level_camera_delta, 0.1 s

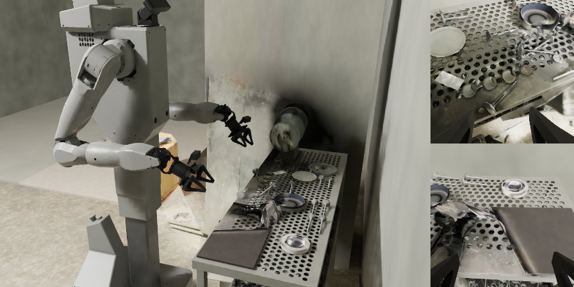R -30 677 1393, 87 39 -30, -32 0 -95, 89. L 164 689 1882, 56 59 -58, -70 -4 -72, 52. Base. Head 0 52. Camera 849, 0 34 94, 100 0 0

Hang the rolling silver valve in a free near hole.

R500500500 L504509500507513503501 B500500500
